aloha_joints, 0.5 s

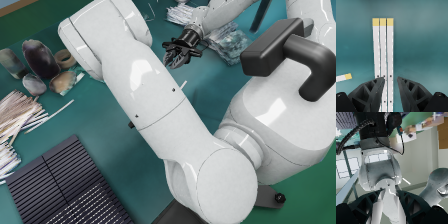R joints -155 45 117 -98 -67 37 -73, 330 -34 292, -26 97 0, -95 -26 17, 18. L joints 144 92 -108 -110 -12 -12 -18, 330 91 35, 0 1 -100, 1 100 1, 18. Camera -9 310 798, 36 -36 -86, -71 -71 0
[2.521, 1.610, -1.888, -1.919, -0.204, -0.217, -0.306, 0.23, -2.712, 0.793, 2.048, -1.704, -1.172, 0.638, -1.276, 0.23]

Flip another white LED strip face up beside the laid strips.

[2.513, 1.607, -1.892, -1.922, -0.208, -0.221, -0.310, 0.23, -2.710, 0.812, 2.049, -1.710, -1.143, 0.610, -1.237, 0.23]
